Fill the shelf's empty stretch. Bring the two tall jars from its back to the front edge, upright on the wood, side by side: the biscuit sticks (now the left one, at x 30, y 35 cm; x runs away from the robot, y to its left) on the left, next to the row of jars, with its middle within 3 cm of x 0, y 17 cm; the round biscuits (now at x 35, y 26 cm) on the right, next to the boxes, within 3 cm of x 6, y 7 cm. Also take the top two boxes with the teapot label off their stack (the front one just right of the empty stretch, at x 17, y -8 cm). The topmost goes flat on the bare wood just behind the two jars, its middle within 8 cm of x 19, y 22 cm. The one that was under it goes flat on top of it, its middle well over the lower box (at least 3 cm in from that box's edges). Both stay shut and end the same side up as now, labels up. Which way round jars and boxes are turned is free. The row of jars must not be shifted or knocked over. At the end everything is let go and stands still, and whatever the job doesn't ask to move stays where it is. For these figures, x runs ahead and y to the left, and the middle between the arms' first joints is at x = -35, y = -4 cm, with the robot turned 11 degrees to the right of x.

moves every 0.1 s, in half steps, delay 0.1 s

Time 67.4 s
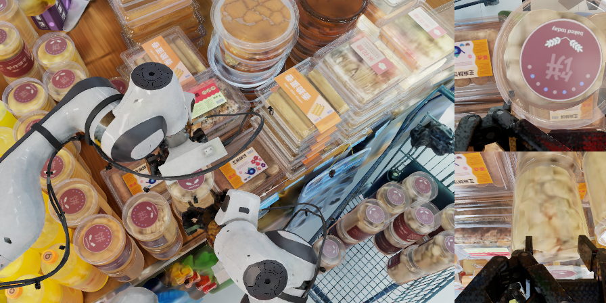C565 R485725323464572560414500449053e585644209 L474727341504600491414499449088e397666253

R497530514 L509538488
R497514514 L509522490
R497504514 L509512488
R497504514 L509512488
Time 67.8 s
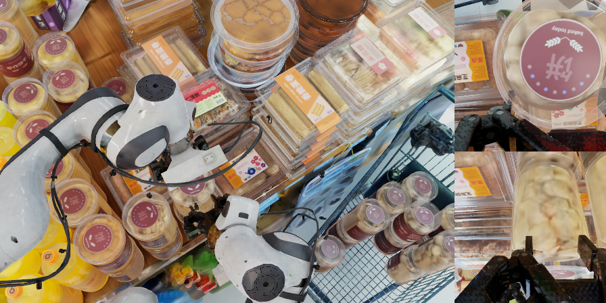C565 R485732323464572560414500449053e578643211 L474735341504600491414499449088e396667253

R495502514 L507510488
R497504514 L507512488
R497504512 L509512488
R497502514 L509510488
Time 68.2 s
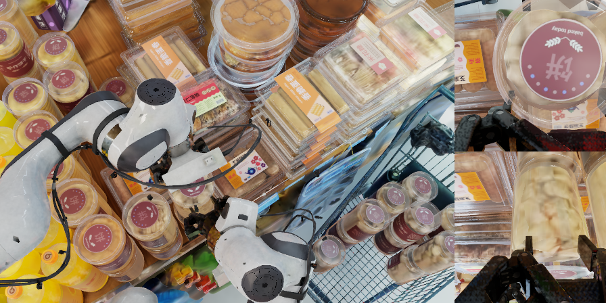C565 R484736323464572560414500449053e574643211 L474738341504600491414499449088e396667254

R497504514 L509512488
R497498514 L509506490
R499496512 L511504489
R499496510 L511504487
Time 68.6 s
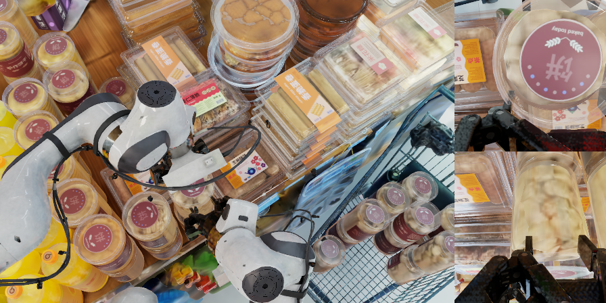C565 R484737323464571560414500449053e572642211 L474739342504600492414499449089e396668254

R499496510 L511504487
R499496510 L511504487
R499496510 L511504487
R499496510 L511504487
R499496510 L511504487
R499496510 L511504487
R499496510 L511504487
R499496510 L511504487
R499496510 L511504487
R499496510 L511504487
R499496510 L511504487
R504500502 L502504500
R508504494 L495502512498500498500
R513506485 L487500525500500500500
R511506477 L484498533504500502500
R509462482 L489456525
